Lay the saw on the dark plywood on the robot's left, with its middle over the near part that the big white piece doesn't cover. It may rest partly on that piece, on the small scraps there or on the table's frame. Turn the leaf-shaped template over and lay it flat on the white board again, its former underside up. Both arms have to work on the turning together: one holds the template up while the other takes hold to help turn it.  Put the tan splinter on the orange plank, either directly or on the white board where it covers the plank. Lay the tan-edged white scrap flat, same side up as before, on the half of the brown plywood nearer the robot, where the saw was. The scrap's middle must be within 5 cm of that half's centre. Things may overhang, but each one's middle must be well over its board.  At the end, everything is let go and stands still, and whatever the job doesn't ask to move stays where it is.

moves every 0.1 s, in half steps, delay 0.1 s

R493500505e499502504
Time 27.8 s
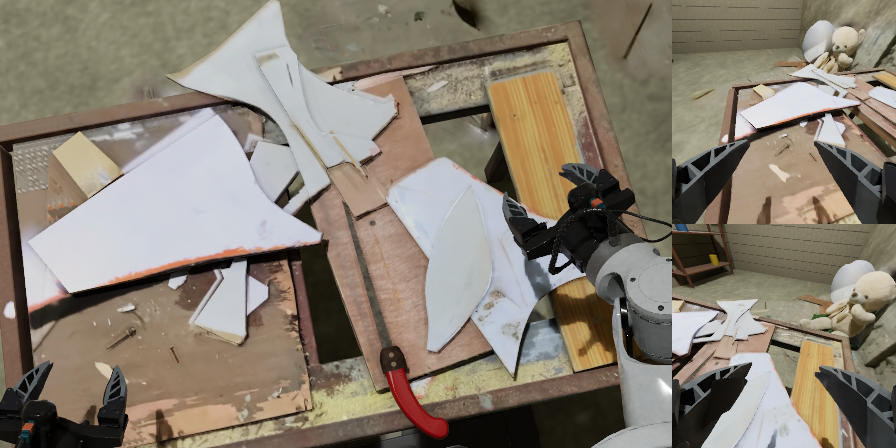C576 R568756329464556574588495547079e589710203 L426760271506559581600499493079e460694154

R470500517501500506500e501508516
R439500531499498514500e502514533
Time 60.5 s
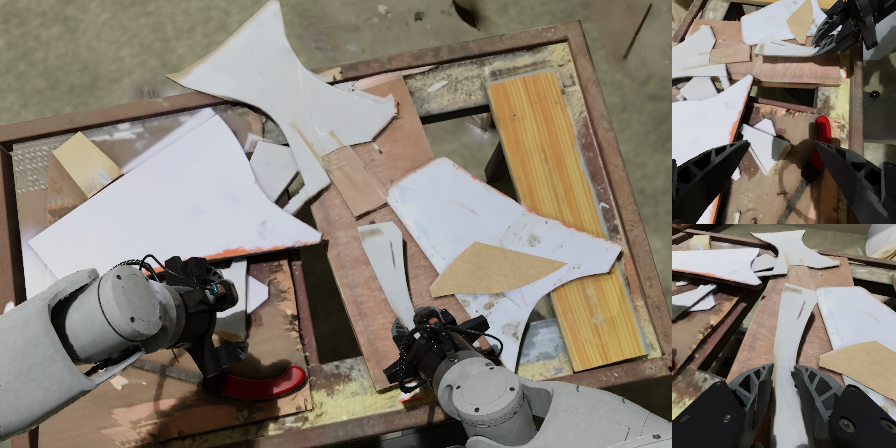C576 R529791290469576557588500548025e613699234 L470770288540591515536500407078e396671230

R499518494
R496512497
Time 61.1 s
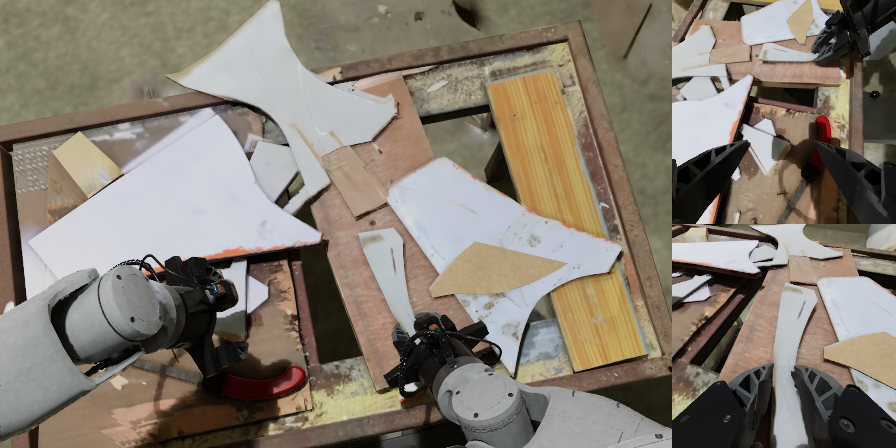C576 R530795289469576557588500547025e612701233 L470770288540591515536500407078e396671230

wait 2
R496500497
hold
R498500498500500500526
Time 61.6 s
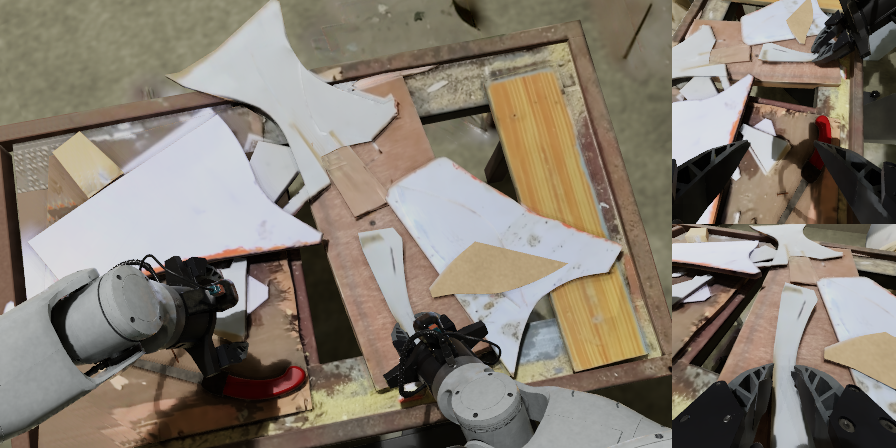C576 R530795289469576557588500548025e612701233 L470770288540591515536500407078e396671230

R498500500500500500526
R500500500500500500518
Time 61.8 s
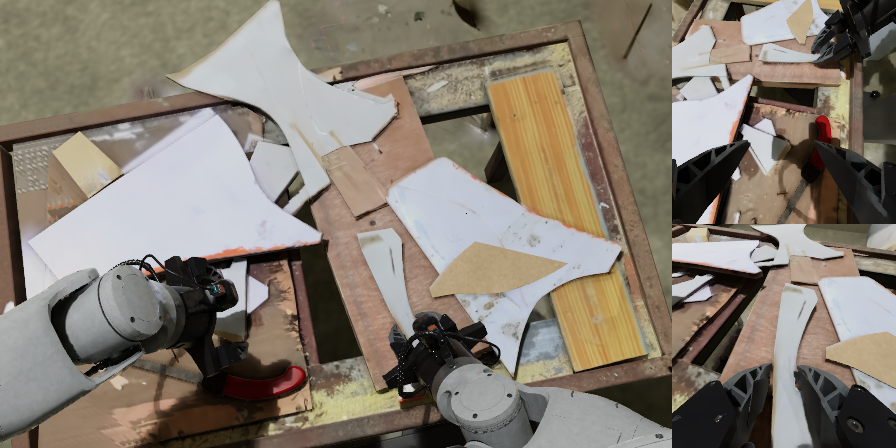C576 R529795289469576557588500548039e612701233 L470770288540591515536500407078e396671230

hold
hold
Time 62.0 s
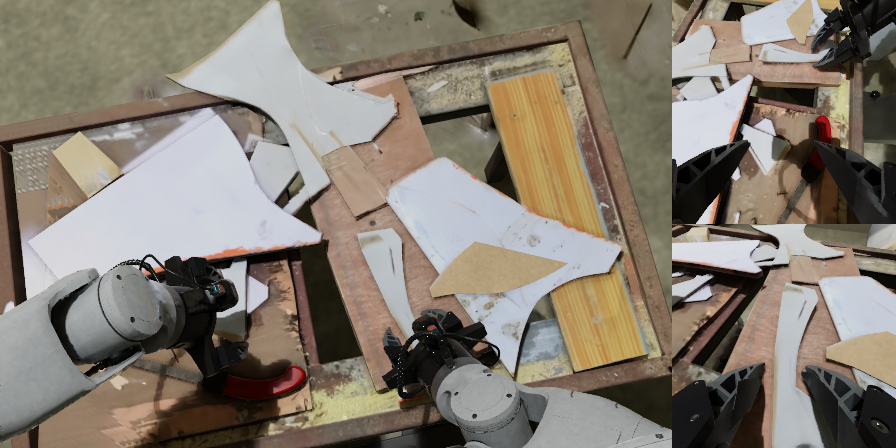C576 R529795289469576557588500548049e612701233 L470770288540591515536500407078e396671230

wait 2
R502474502
R502450502
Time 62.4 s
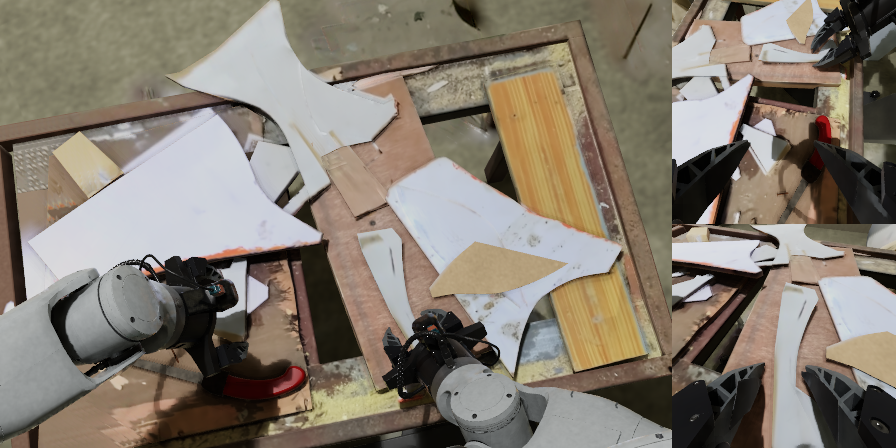C576 R529794289469576557588500548049e612701233 L470770288540591515536500407078e396671230

R509418504
R518398503
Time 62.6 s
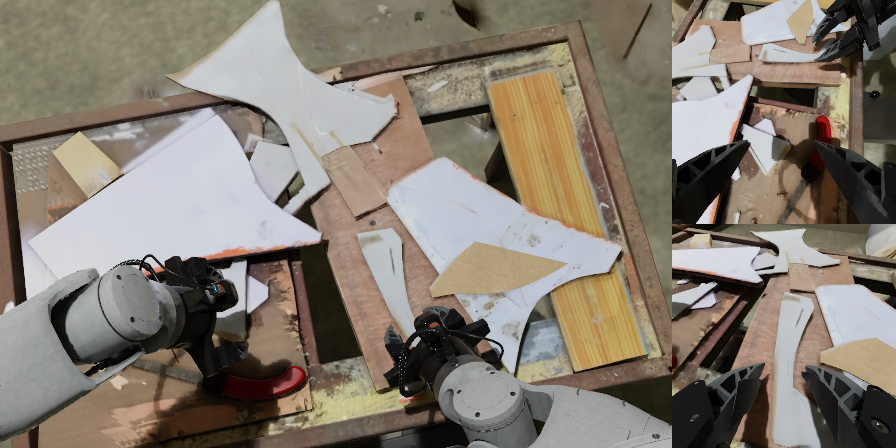C576 R530788289469576557588500548049e615698234 L470770288540591515536500407078e396671230

R525406507
R529422506
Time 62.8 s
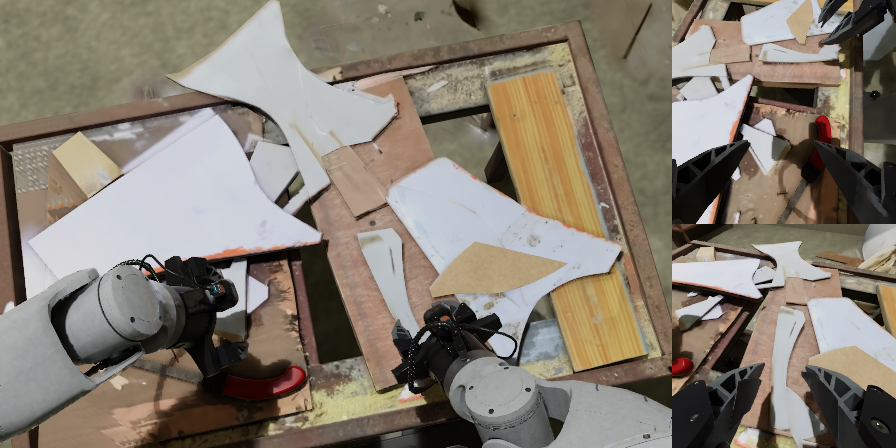C576 R532778290469576557588501547049e619692235 L470770288540591515536500407078e396671230

R526444505
R518458503
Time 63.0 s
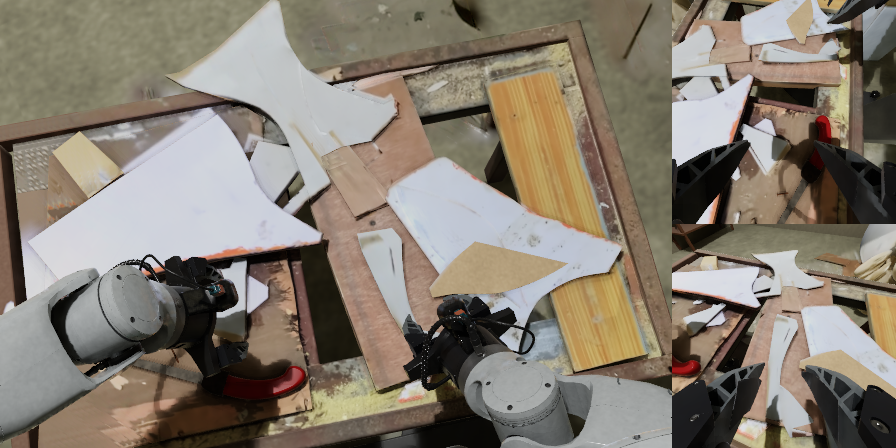C576 R535771290469576557588501547049e623686236 L470770288540591515536500407078e396671230

R510480502
R504494501
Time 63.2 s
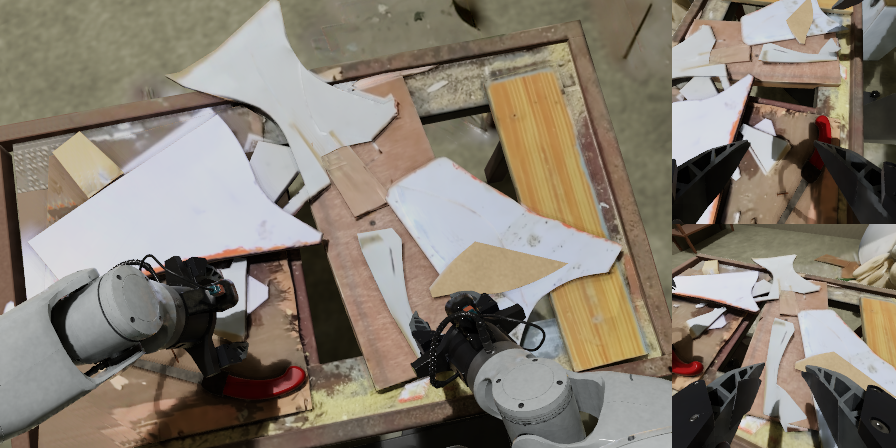C576 R536768291469576557588500548049e625683237 L470770288540591515536500407078e396671230

hold
hold
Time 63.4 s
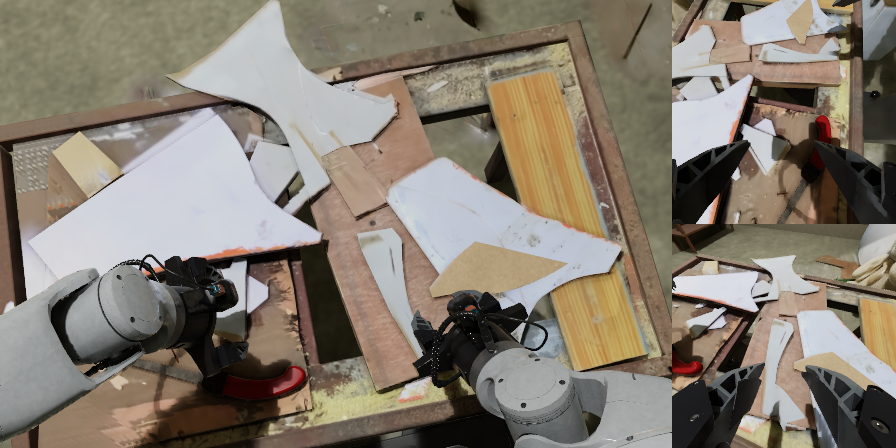C576 R537768291469576557588500548049e625682238 L470770288540591515536500407078e396671230

hold
hold
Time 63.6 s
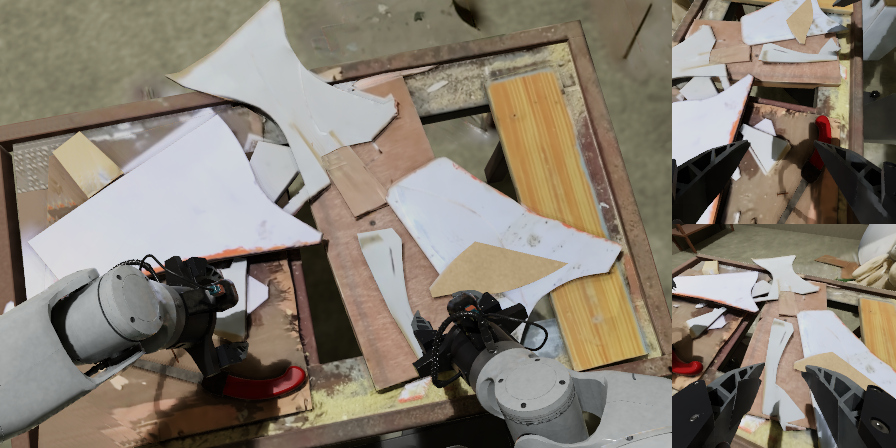C576 R537768291469576557588500548049e625682238 L470770288540591515536500407078e396671230

hold
hold
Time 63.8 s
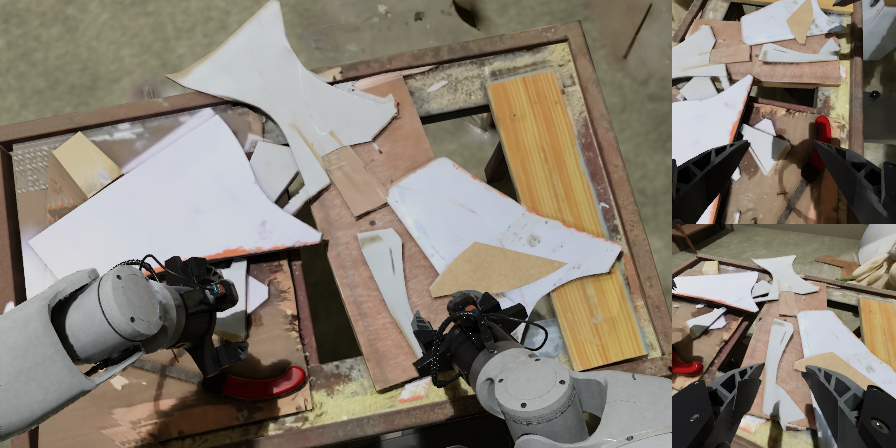C576 R537767291469576557588500548049e625682238 L470770288540591515536500407078e396671230

hold
hold
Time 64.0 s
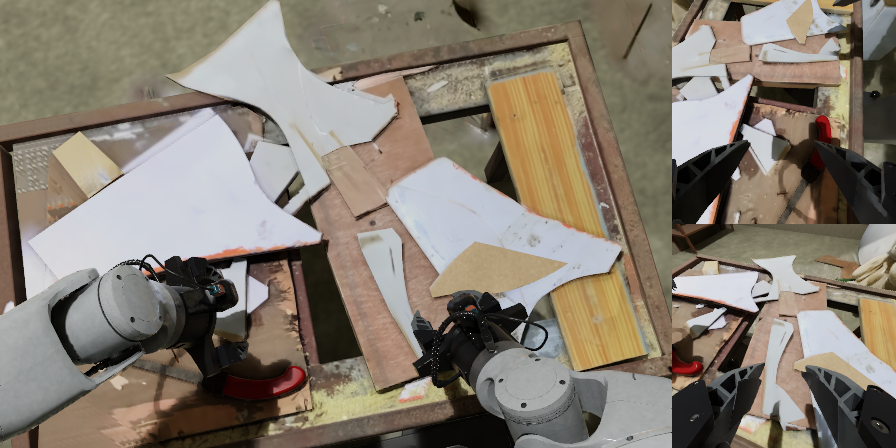C576 R537767291469576557588500548049e625682238 L470770288540591515536500407078e396671230

hold
hold
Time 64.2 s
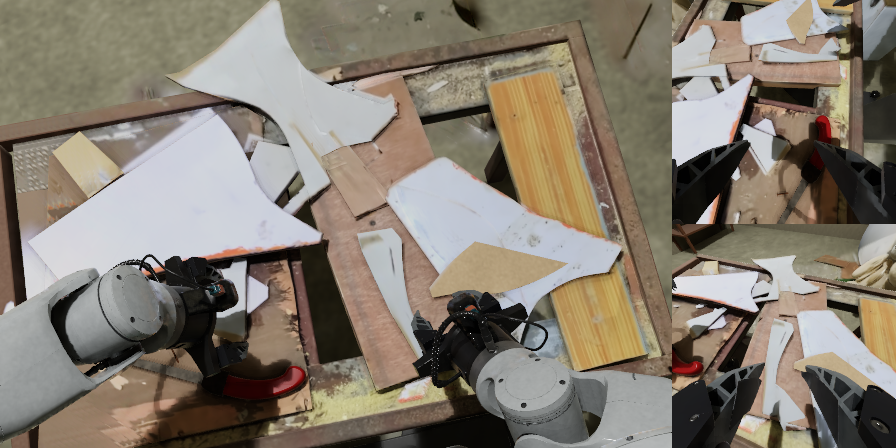C576 R537767291469576557588500548049e625682238 L470770288540591515536500407078e396671230

hold
hold
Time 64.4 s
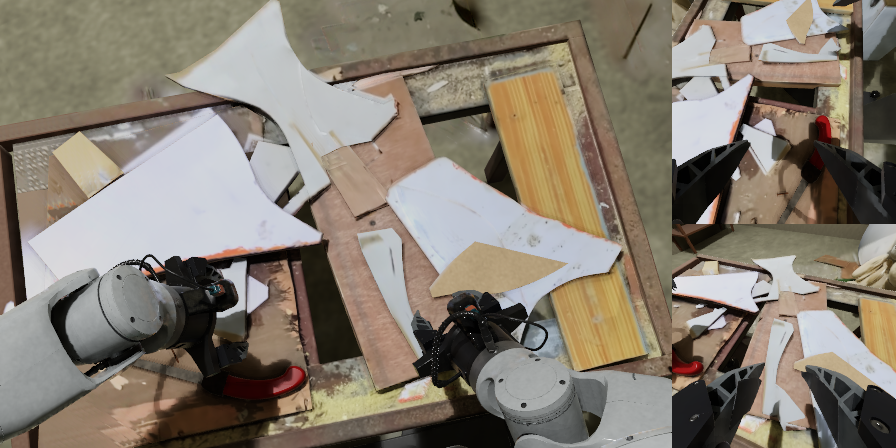C576 R537767291469576557588500548049e625682238 L470770288540591515536500407078e396671230

done
